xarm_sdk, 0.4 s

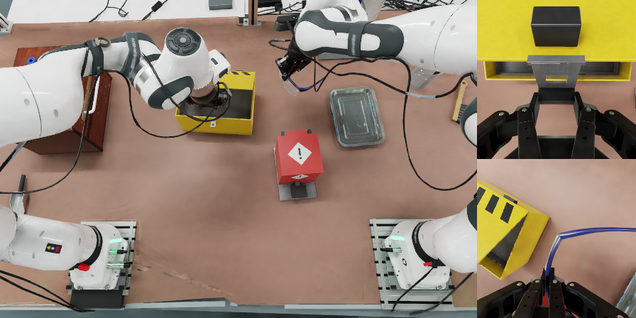R 534 -124 206, -10 25 -96, 34 -90 -27, 8. L 416 133 233, 15 0 -99, -10 -100 -1, 45. Camera -39 5 1038, 32 4 -95, -1 -100 -5
right.set_servo_cartesian([534.2, -124.3, 205.6, -164.4, 0.2, 20.9])
right.set_gripper_position(73)
left.set_servo_cartesian([416.1, 132.5, 232.5, -179.2, -8.8, -5.6])
left.set_gripper_position(431)

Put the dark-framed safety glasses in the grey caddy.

right.set_servo_cartesian([534.3, -124.2, 205.4, -164.4, 0.2, 20.9])
right.set_gripper_position(1)
left.set_servo_cartesian([469.2, 129.1, 306.1, -180.1, -10.6, -6.5])
left.set_gripper_position(43)
